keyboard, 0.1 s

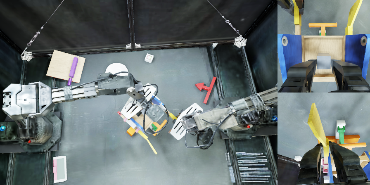R 149 832 159, -15 97 18, -68 4 -74, 12. L 8 794 191, 21 96 -18, -67 1 -74, 28. Camera 981, -1 95 32, 100 1 0

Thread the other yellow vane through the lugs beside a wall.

R> a2 w3 x12 L> r1 s1 x28
